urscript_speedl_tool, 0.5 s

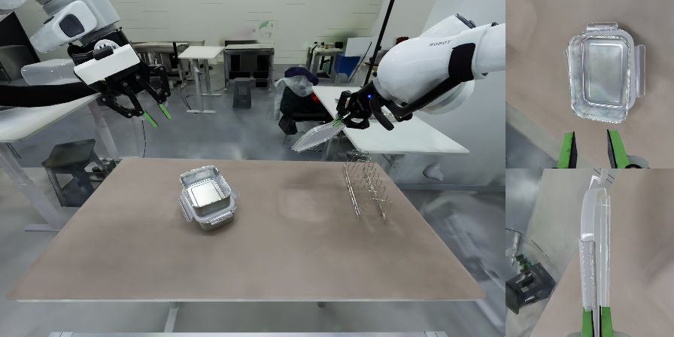R 280 283 637, -37 79 49, 45 61 -65, 4. L -200 194 443, 35 93 12, -79 36 -49, 27. Camera 566, 2 60 80, 100 -3 0

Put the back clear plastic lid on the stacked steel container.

speedl(in_tool([-0.117, -0.055, 0.053, 0.17, -0.48, -0.49]), a=5) # right
rq_move(255) # right
speedl(in_tool([0.000, 0.000, 0.000, 0.00, 0.00, 0.00]), a=5) # left
rq_move(174) # left
